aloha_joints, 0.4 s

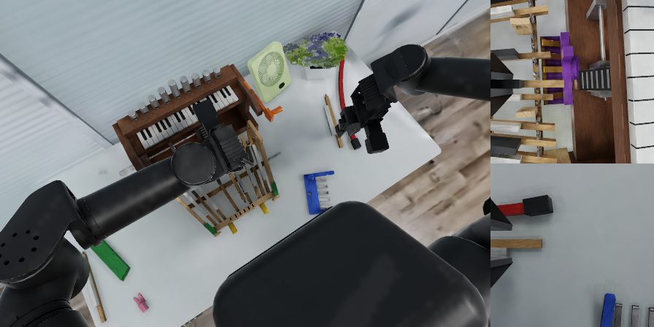R joints -76 -81 109 -97 40 -39 44, 302 -433 65, 0 1 -100, 38 93 0, 28. L joints -79 17 -105 -100 148 3 74, 403 -46 136, 25 -1 -97, -6 -100 -1, 9. Camera 163 28 848, 26 -16 -95, -52 -85 0
[-1.381, 0.293, -1.827, -1.739, 2.588, 0.057, 1.294, 0.09, -1.324, -1.416, 1.897, -1.687, 0.700, -0.683, 0.775, 0.26]

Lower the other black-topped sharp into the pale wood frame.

[-1.371, 0.281, -1.859, -1.716, 2.577, 0.043, 1.262, 0.00, -1.324, -1.416, 1.897, -1.687, 0.700, -0.683, 0.775, 0.28]
